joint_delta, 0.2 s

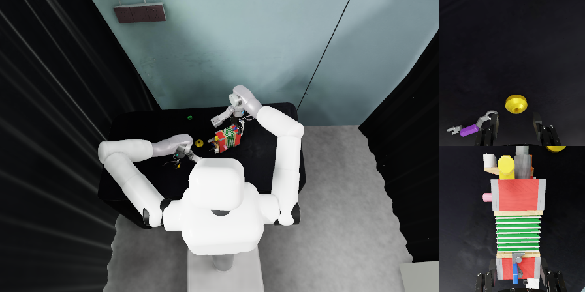R joints 107 11 -130 -54 40 4 70, 536 -89 159, 0 0 -100, 88 48 0, 60. L joints -101 40 126 -107 -5 47 -59, 375 239 54, 9 25 -96, -94 33 0, 53. Camera -193 4 1278, 48 0 -88, 0 -100 0

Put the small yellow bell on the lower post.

R500500500500500500500460 L522497503516502496516501
